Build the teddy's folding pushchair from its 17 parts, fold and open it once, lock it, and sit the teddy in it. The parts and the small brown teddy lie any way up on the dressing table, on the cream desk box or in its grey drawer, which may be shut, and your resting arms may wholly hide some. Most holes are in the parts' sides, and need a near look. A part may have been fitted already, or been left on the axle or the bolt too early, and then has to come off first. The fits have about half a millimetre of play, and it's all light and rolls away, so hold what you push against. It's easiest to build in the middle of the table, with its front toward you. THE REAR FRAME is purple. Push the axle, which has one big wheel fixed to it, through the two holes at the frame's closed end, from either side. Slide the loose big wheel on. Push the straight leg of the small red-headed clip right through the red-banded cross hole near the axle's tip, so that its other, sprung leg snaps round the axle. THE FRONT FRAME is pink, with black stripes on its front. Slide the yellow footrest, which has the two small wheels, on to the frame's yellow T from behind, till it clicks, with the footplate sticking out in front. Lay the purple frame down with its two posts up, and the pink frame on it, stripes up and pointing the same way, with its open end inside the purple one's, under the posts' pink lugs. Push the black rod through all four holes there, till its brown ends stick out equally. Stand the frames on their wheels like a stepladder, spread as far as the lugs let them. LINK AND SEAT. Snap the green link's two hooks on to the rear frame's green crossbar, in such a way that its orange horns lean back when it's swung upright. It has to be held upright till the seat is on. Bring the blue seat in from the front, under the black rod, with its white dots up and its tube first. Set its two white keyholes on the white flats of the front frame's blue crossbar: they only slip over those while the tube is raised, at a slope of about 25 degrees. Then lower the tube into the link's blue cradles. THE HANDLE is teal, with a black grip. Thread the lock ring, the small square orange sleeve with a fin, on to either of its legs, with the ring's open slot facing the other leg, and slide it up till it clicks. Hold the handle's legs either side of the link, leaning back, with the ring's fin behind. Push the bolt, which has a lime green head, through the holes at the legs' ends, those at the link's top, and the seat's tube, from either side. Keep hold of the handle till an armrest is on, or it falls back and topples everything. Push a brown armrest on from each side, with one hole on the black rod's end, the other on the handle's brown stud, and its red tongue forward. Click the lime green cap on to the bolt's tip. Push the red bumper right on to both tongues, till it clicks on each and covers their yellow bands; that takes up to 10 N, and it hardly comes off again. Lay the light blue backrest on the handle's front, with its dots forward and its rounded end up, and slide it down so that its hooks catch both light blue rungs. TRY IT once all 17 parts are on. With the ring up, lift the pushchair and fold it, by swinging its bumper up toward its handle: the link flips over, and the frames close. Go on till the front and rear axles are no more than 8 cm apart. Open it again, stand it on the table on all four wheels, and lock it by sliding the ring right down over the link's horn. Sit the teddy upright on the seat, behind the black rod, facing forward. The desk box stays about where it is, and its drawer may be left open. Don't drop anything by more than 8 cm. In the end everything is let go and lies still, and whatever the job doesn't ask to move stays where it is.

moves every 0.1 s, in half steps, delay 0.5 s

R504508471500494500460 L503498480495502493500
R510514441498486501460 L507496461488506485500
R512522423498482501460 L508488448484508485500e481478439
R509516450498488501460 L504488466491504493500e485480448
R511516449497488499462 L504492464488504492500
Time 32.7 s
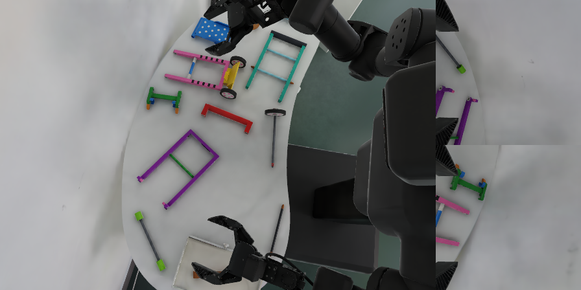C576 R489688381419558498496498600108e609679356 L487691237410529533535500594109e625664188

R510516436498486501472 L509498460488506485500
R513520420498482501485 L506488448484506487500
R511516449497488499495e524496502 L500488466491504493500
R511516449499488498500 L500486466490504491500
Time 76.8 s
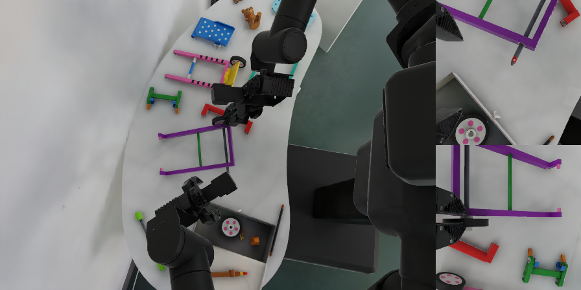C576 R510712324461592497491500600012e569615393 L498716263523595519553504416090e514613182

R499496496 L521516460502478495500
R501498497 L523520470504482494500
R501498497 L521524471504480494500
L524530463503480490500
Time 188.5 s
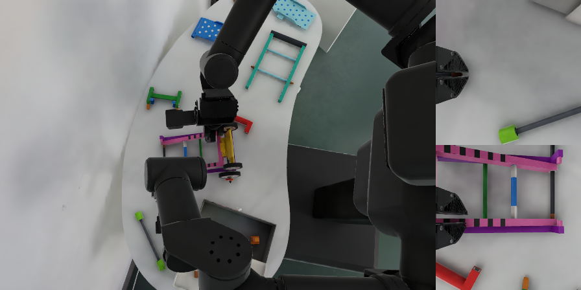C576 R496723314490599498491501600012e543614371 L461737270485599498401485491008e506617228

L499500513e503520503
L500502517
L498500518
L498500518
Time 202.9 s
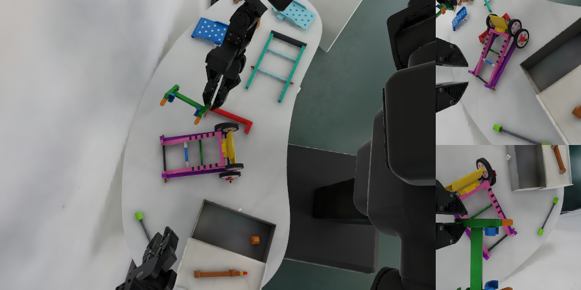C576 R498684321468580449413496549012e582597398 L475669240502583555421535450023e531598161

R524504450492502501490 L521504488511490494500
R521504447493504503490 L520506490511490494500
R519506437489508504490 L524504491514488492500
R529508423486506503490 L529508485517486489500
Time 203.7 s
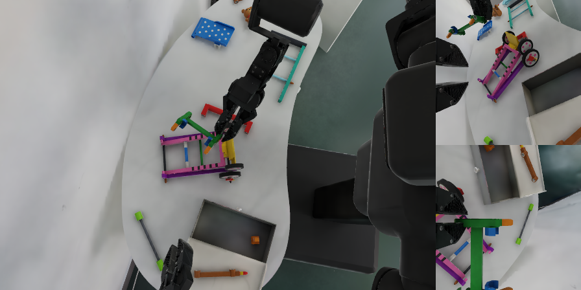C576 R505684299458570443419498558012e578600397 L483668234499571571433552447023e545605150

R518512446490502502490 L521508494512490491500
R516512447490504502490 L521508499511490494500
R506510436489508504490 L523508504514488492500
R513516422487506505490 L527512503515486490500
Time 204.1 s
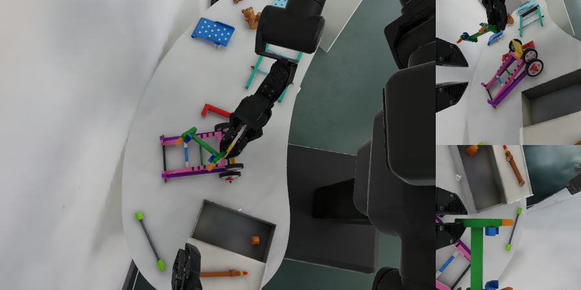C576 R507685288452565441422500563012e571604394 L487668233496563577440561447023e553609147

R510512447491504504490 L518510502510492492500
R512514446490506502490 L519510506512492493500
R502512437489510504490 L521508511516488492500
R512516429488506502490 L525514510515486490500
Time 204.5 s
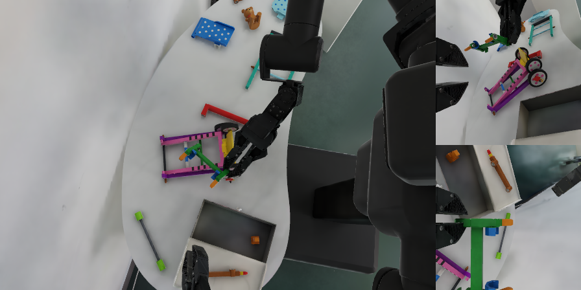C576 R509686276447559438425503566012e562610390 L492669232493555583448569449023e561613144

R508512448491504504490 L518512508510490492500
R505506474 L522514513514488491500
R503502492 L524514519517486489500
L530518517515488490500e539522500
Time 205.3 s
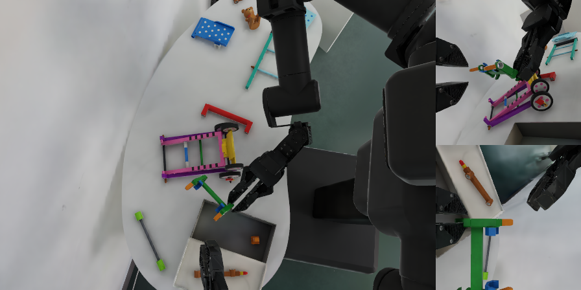C576 R511691256439548436431508572012e549628375 L499671236483539591464583458023e574618142

L514508510508494493500
L514508510508494493500
L512508508507494495500
L511506507505494496500
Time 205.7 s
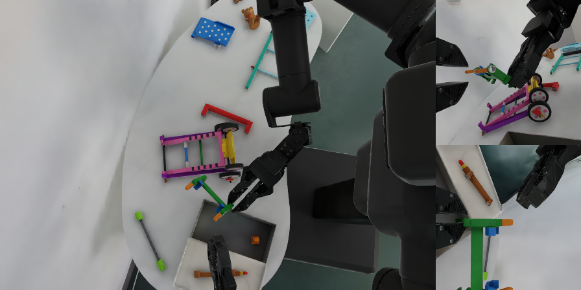C576 R511690255439548436431508572012e549628375 L502673238479532592470588462023e579620142

L506504504
L503504501
hold
hold
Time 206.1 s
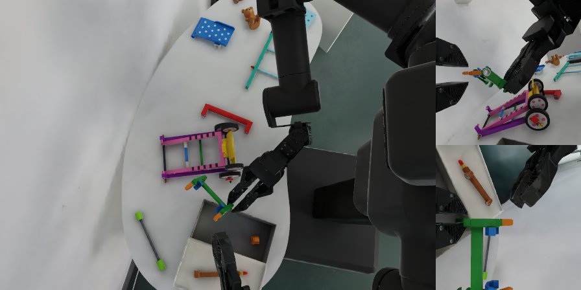C576 R511690255439548436431508572012e549628375 L504674240476528593475591466023e582622142

hold
hold
hold
hold
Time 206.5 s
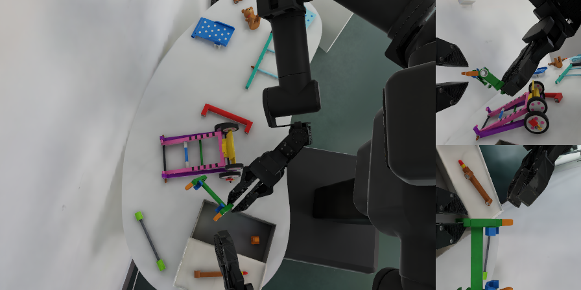C576 R511690255439548436431508572012e549628375 L505674241474527593477592467023e583622142

L498504511502500499500
L496504523
L497504527
L496502523502502499500
L498500511
L497500510
L493500511
L494502513
L496500512
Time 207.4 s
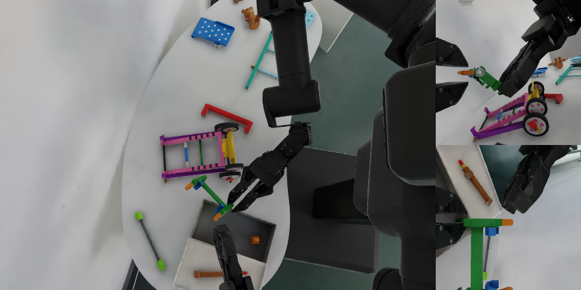C576 R511690255439548436431508572012e549628375 L505676245475526593477592468023e580622142

L498500511
L497500510
L498498505500500500477
L499498503500500500477
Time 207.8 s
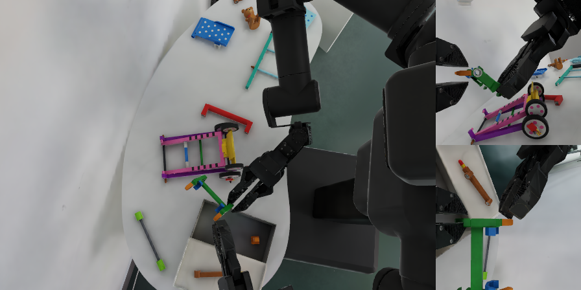C576 R511690255439548436431508572012e549628375 L504676247475526593478592468023e577621142

L501496502501500502485
L500498500501500502494
L500498500500500500494
L498498501500500500494
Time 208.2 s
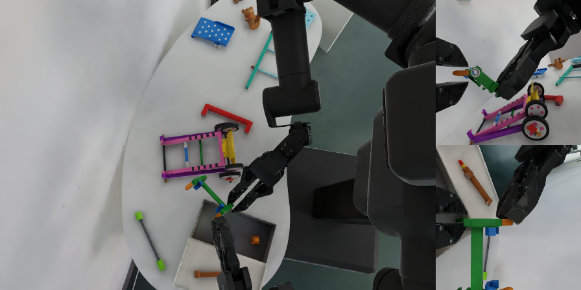C576 R511690255439548436431508572012e549628375 L504677249475526593478592468020e575621142

hold
hold
hold
hold
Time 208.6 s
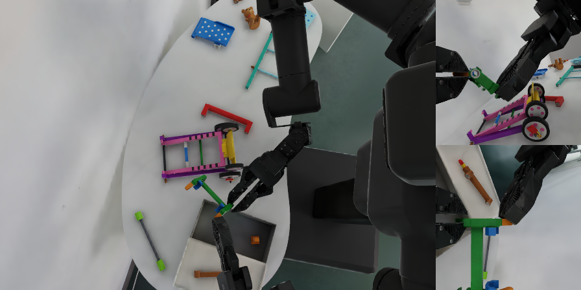C576 R511690256439548437431508572012e549628375 L504677249475525593478592469008e576621142

R500500500499500498517
R500500500499500498517
R500500500500500500514
R498500501500500500506
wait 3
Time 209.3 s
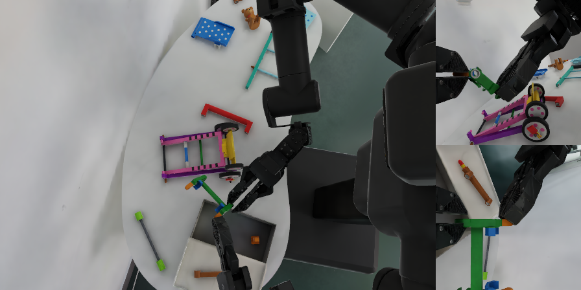C576 R511690255439548436431508572018e549628375 L504676249475526593477592469008e575621142

hold
hold
hold
hold
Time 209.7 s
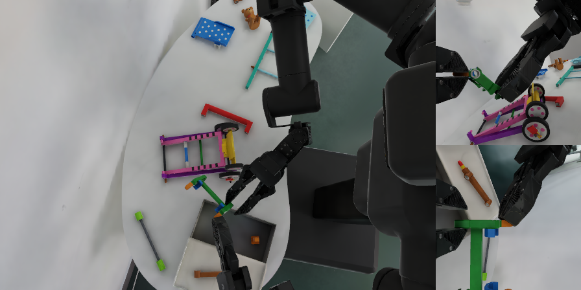C576 R511690255440548436431508572028e549628375 L503676249475525593477592469008e576621142

hold
R504514505 L495500470
R510526509 L490500440
R517534511 L482502430
R520550518 L482504430
R529560519 L483502427
R532568522 L484504429
R502550529510492498500 L483502432
R470532535517484500500 L484502429
R446514539517484504500 L485502431
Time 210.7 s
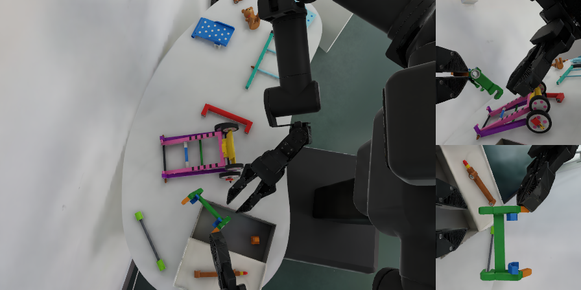C576 R513694256439547436431508572028e550630376 L502676239475525594477592469008e579621142

R447514541517484504500 L484504429
R448518543519482504500 L485504427
R449516541519484504500 L485502431
R447516541519484504500 L485502433
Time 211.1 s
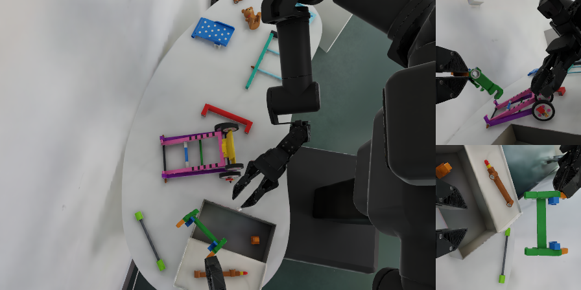C576 R516705261443550435427506569028e553633377 L499676225475525594477592470008e580621142

R449518541519482504500 L486502428
R449516541519484504500 L487504432
R452516537519482504500 L485504433
R450516538519480504500 L486504428
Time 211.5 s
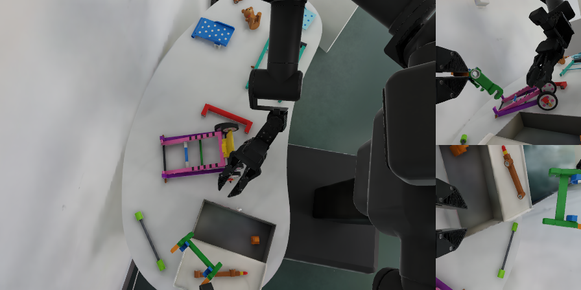C576 R506708268451557434419497559028e552623380 L496676211475525594477592469008e579620142

R450516538519482504500 L485504431
R446518539519482504500 L491504460
R445522542521478505500 L498504488
R452518537519484504500
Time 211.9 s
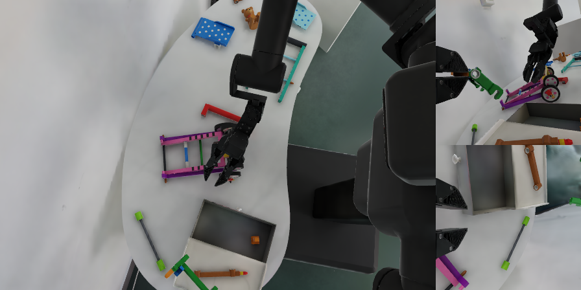C576 R496711276458564436412490547028e550616379 L494676197475525594477592469008e575619142

R454518537519484504500
R451522540520478503500
R452518537516482503500
R452516537516484503500e485508478
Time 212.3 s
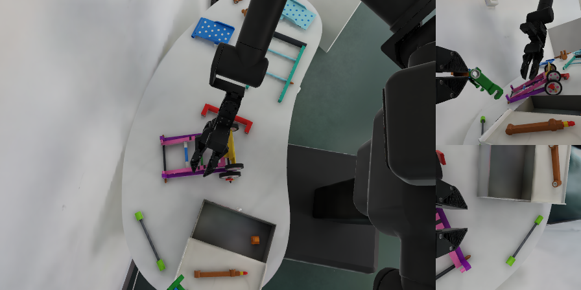C576 R487715283466571438407484532028e547612376 L491676187475525593477592469008e571618142

R454520537518482502500
R456518531516484503500
R476512516510490503500
R482514515507492502500
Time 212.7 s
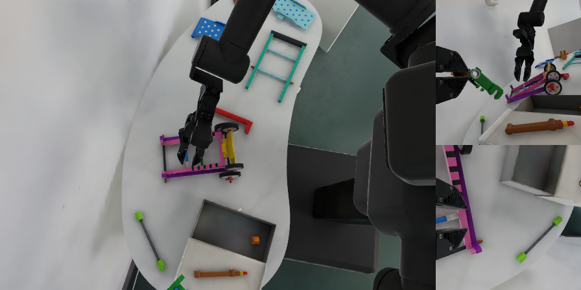C576 R477718291473578444404479517028e543611371 L491676187475525593477592469008e571618142

R485514516509490501500
R479514519509492501500
R485512512506492500500
R489512511506494500500
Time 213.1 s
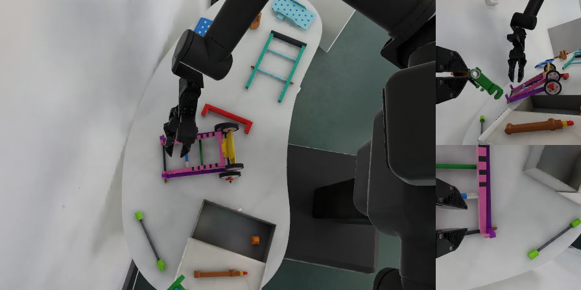C576 R469721298477583449403476504028e540612367 L491676187475525593477592469008e571618142

R491510510506496500500
R492508507504494500500
R492510507504494500500
R493512509504496500500
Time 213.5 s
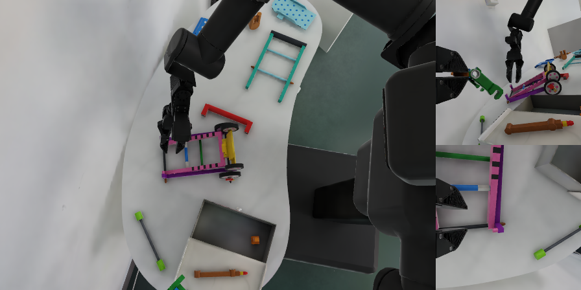C576 R465722301480585452403475497028e538613364 L491676187475525593477592469008e571618142

R498508505
R501506502
R503506501
R504506499
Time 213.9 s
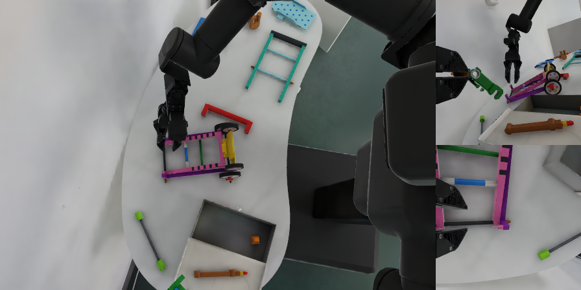C576 R462723303481587454403475493028e537614362 L491676187475525593477592469008e571618142

R504506499
R504506499
R503504501
hold
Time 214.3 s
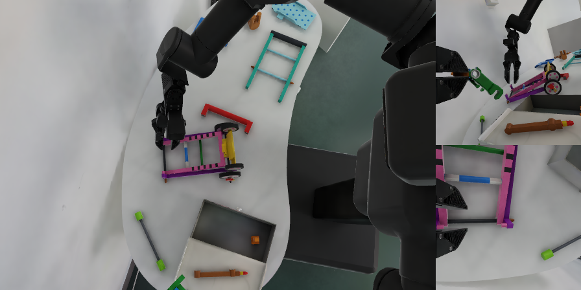C576 R461724304481587455404475492028e537615361 L491676187475525593477592469008e571618142

hold
hold
R496518491
R492534484
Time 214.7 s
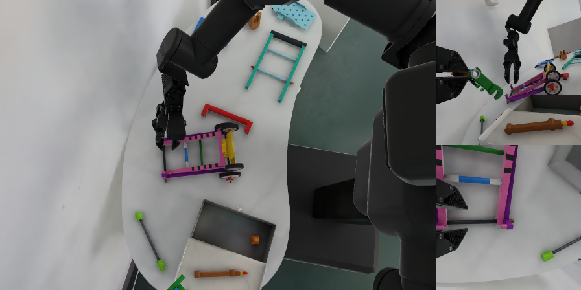C576 R461724303481587455404475492028e537616360 L491676187475525593477592469008e571618142

R498528484
R497522486
R491520486
R494522485
R497518486
R497510493
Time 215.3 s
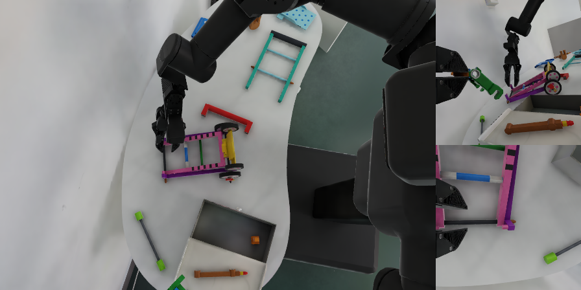C576 R461728302482588455403475491028e536619358 L491676187475525593477592469008e571618142

R497508493
R497508493e504520499
R498510488e506524498
R496510491
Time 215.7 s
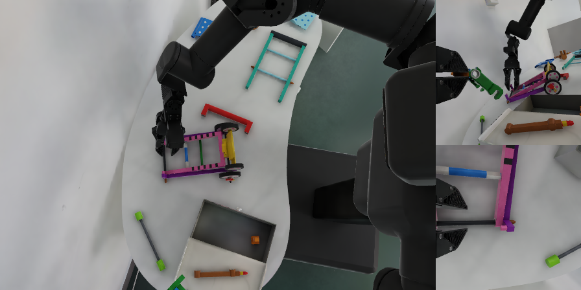C576 R460733300481588455403475492028e535623355 L491676187475525593477592469008e571618142

R496508495
R498506494
R500502494500498500472
R501502497500498500472
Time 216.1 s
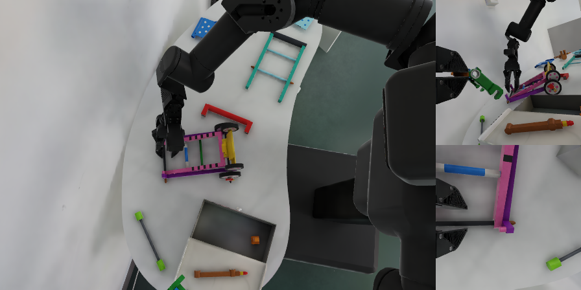C576 R459735299482588456404475491028e535626354 L491676187475525593477592469008e571618142

R501502497500500500481
R500500500500500500493
R500500500500500500493
R500500500500500500493
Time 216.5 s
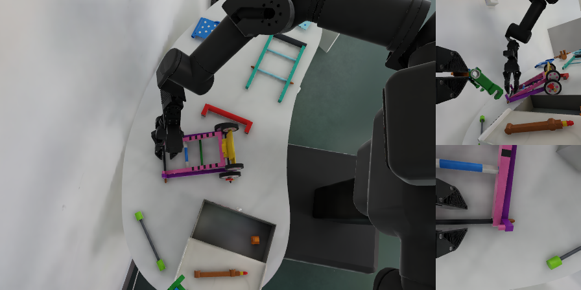C576 R458736298481587455404475491024e536628353 L491676187475525593477592469008e571618142

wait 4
R499462498501500502494
R497426499500500504494
R496398500498500507494
R499396503499502509494
R511398500498500507494
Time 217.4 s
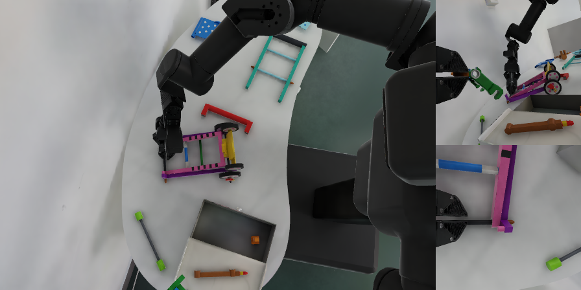C576 R459736298482588455404475491007e536627353 L491676187475525593477592469008e571618142

R518400502498500507494
R525404503
R534406504e535440547
R542412503e541446546
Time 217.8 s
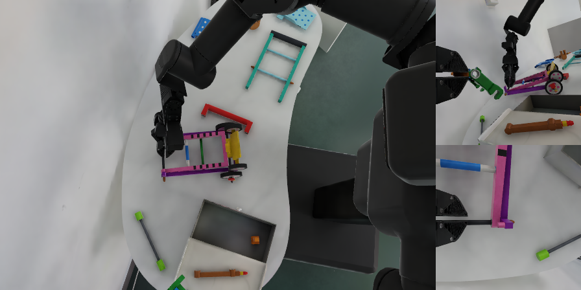C576 R460721298479587456404472491007e537615360 L491676187475525593477592469008e571618142

R546412502
R552418502
R557422504
R564430506
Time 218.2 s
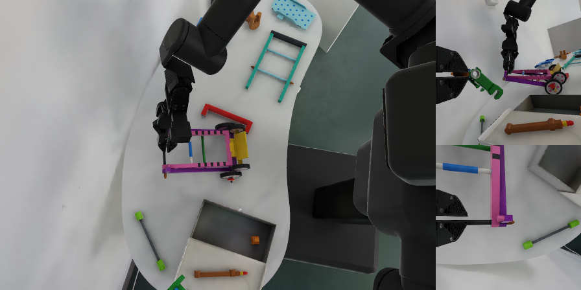C576 R465706299477587456405470491007e541603368 L491676187475525593477592469008e571618142

R569438506
R567448507
R564456506
R548468503
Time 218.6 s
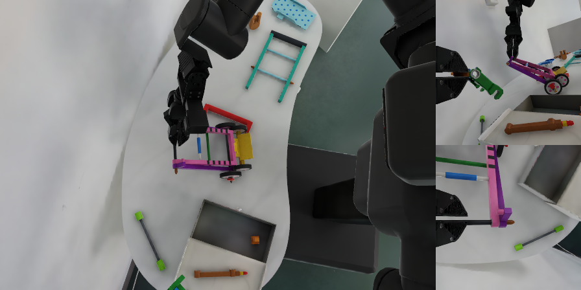C576 R475691300476587456405470491007e549593376 L491676187475525593477592469008e571618142

R550470502
R558466506
R551470504
R544458503
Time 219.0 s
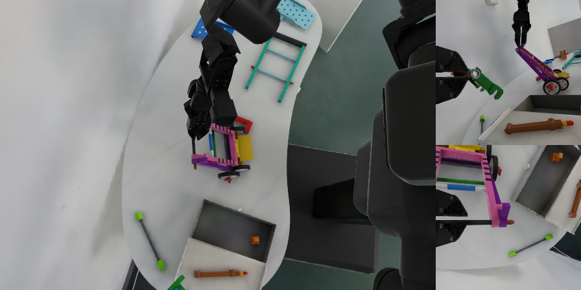C576 R490679301476586456405470491007e561586384 L491676187475525593477592469008e571618142

R546442502
R540430500
R530428499
R516438496
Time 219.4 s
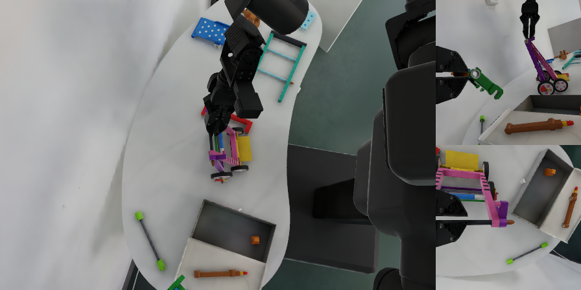C576 R500675302477587456405470491007e569583388 L491676187475525593477592469008e571618142

R504446494
R480466486499496503494
R460482479
R443492473499496503494
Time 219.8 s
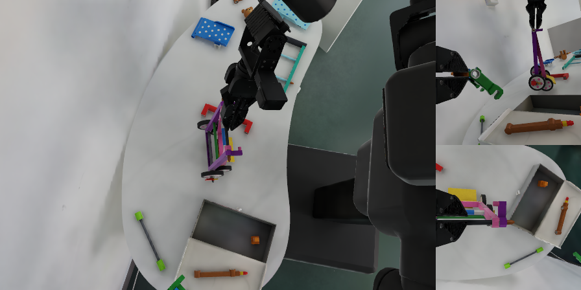C576 R510666303477587456405471492007e578581392 L491676187475525593477592469008e571618142

R434494467
R435494469499496503494
R441494469
R441494469498496501494
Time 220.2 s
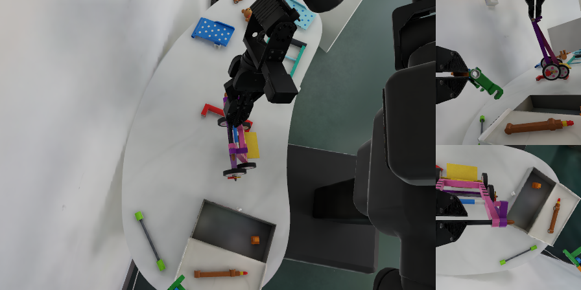C576 R509658302477587455405470490007e579578391 L491676187475525593477592469008e571618142

R441494469498494501494
R441494469
R438494466499496503494
R433494463499494503494
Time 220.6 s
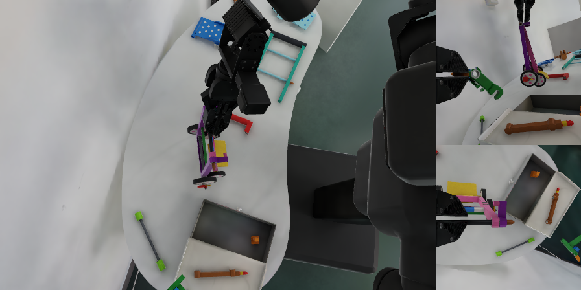C576 R498658297478586455405470488007e569576384 L491676187475525593477592469008e571618142

R436494466
R444492472498498501494
R451492473498496501494
R465492481
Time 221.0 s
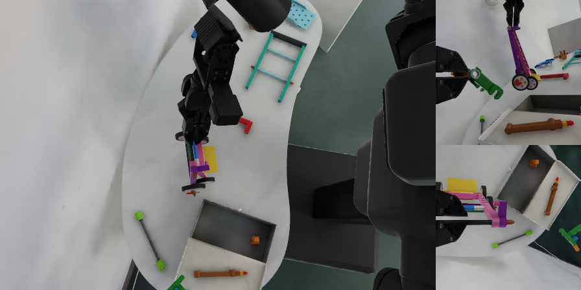C576 R486658291480586454406470486007e559576377 L491676187475525593477592469008e571618142

R481492488
R491516493
R493542494
R499556496
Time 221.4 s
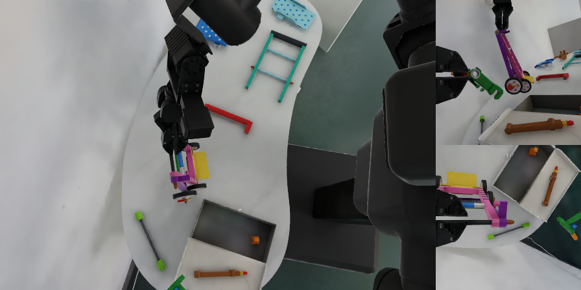C576 R475659285481587454406470483007e551577370 L491676187475525593477592469008e571618142

R499550496
R497534497
R488522496
R481514494
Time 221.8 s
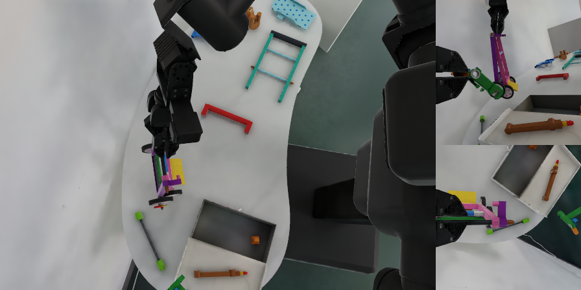C576 R472661284481586453406469482007e548579367 L491676187475525593477592469008e571618142

R485506495
R486504497
R488506496
R485506495
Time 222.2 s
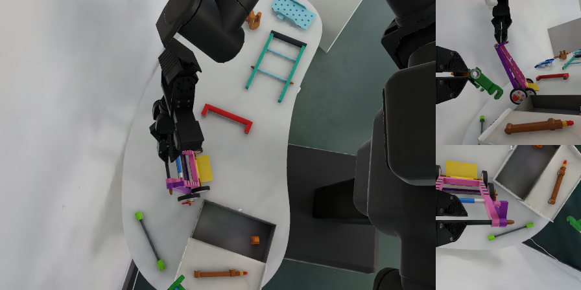C576 R472671284482586453406470482007e545583367 L491676187475525593477592469008e571618142

R485502495
R485502495
R485504495
R490500495
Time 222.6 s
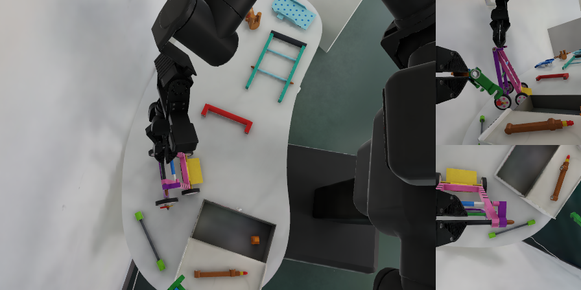C576 R469673283481586453406470482007e544585366 L491676187475525593477592469008e571618142

R495496498
R497494497
R497494497
R497494497
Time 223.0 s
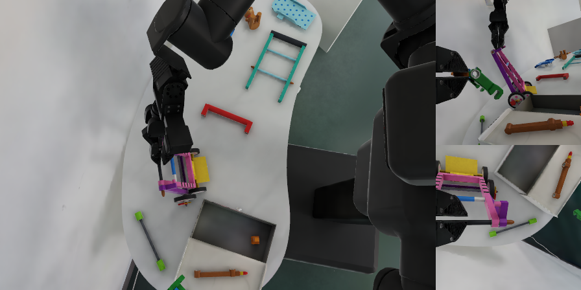C576 R466675283481586453406470482007e542587364 L491676187475525593477592469008e571618142

R497494497
R497494497
R499496498
hold
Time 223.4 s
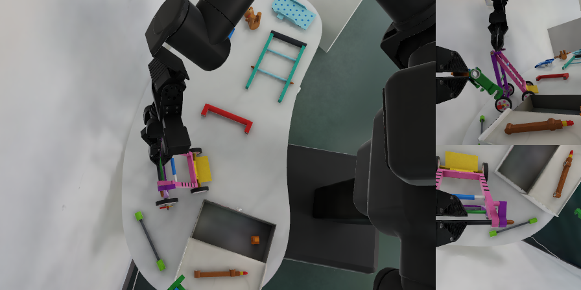C576 R466676283481586453406470482007e542587363 L491676187475525593477592469008e571618142

hold
hold
hold
hold
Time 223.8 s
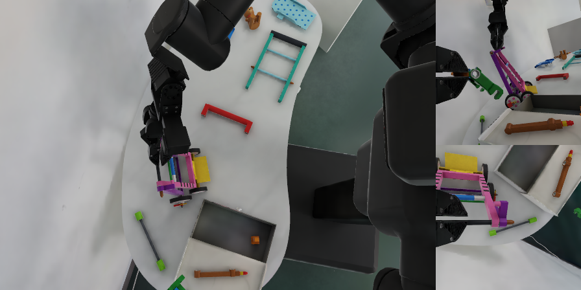C576 R466675282481586453406470482007e542587363 L491676187475525593477592469008e571618142

hold
hold
hold
hold
